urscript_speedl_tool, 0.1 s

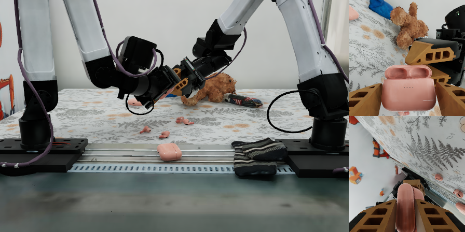R -13 160 887, -84 42 -34, 54 67 -51, 19. L -29 163 851, 39 27 88, 73 -67 -13, 60. Camera 263, 0 27 96, 100 0 0

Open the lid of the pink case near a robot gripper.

speedl(in_tool([0.004, 0.003, -0.001, 0.29, 0.01, 0.50]), a=5) # right
rq_move(218) # right
speedl(in_tool([-0.001, 0.000, 0.000, 0.02, 0.37, 0.00]), a=5) # left
rq_move(117) # left
